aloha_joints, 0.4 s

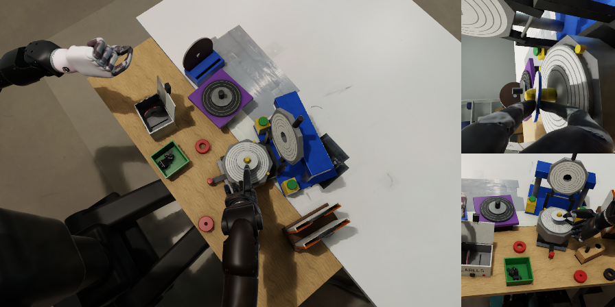R joints -73 -36 75 12 163 13 -56, 529 -39 107, 61 73 -31, -9 -33 -94, 2, tips -19 92 178, -20 118 188, -27 87 128, -44 92 126, -64 97 121. L joints -9 61 0 -26 105 -4 23, 423 298 294, 100 8 0, 7 -96 27, 0, tips -2 112 160, -3 141 166, 13 111 115, 30 104 112, 46 110 111. Camera 399 -187 917, 13 24 -96, 85 -52 -1
[-0.154, 1.068, 0.004, -0.445, 1.829, -0.071, 0.407, 0.00, -0.002, 0.112, 0.160, -0.003, 0.141, 0.166, 0.013, 0.111, 0.115, 0.030, 0.104, 0.112, 0.046, 0.110, 0.111, -1.277, -0.628, 1.312, 0.213, 2.841, 0.226, -0.980, 0.02, -0.019, 0.092, 0.178, -0.020, 0.118, 0.188, -0.027, 0.087, 0.128, -0.044, 0.092, 0.126, -0.064, 0.097, 0.121]

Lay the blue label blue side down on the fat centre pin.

[-0.154, 1.068, 0.004, -0.445, 1.829, -0.071, 0.407, 0.00, -0.002, 0.112, 0.160, -0.003, 0.141, 0.166, 0.013, 0.111, 0.115, 0.030, 0.104, 0.112, 0.046, 0.110, 0.111, -1.277, -0.627, 1.313, 0.214, 2.841, 0.222, -0.977, 0.14, -0.019, 0.092, 0.178, -0.020, 0.118, 0.188, -0.027, 0.087, 0.128, -0.044, 0.092, 0.126, -0.064, 0.097, 0.121]
